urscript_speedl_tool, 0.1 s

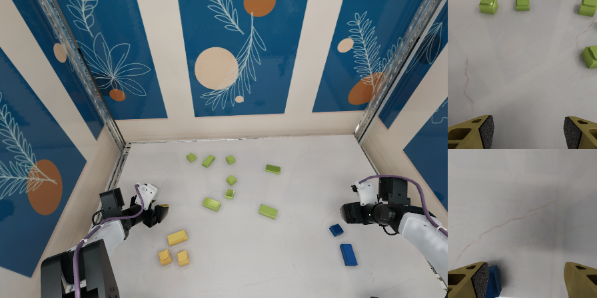R 422 733 375, -5 86 51, 99 -1 11, 56. L -248 733 415, 46 56 69, 84 -1 -55, 55. Camera 814, -2 74 68, 100 3 0

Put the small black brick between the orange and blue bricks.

speedl(in_tool([0.066, 0.102, 0.034, -0.22, -0.25, 0.50]), a=5) # right
rq_move(103) # right
speedl(in_tool([0.000, 0.000, 0.000, 0.00, 0.00, 0.00]), a=5) # left
rq_move(102) # left
